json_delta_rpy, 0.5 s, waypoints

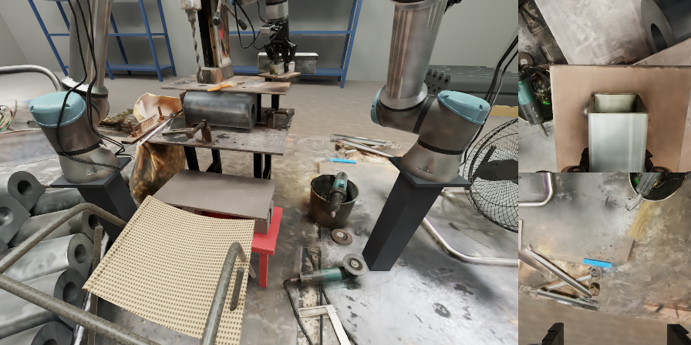R 379 -607 416, 48 0 -88, 0 100 0, 88. L 381 -92 248, 20 -15 -97, 62 78 1, 40. Camera -560 -1 379, 82 0 -57, 0 -100 0

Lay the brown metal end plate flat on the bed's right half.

{"left": {"position": {"x": -105.5, "y": 42.2, "z": 81.5}, "rotation": {"roll": -0.4, "pitch": -0.2, "yaw": 12.8}, "grip": 0.00}}
